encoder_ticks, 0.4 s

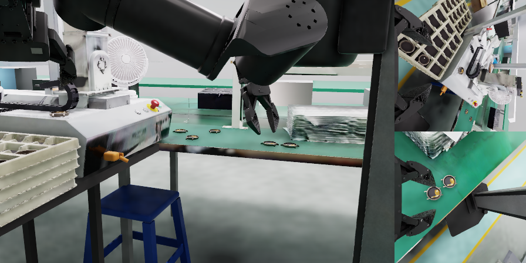R joints -84 -50 122 -112 4 -15 59, 205 -150 46, -41 13 -90, 30 95 0, 59. L joints 20 23 66 -111 -4 29 -94, 280 549 227, 71 -40 -58, -50 -86 -2, 92. Camera -342 827 277, 64 -74 -21, -76 -65 0
1096,1475,3439,775,2096,1880,2725,59,2279,2311,2797,789,2000,2376,980,92

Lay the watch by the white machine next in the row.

1041,1586,3487,864,1897,1997,2641,60,2279,2311,2797,789,2000,2376,980,92
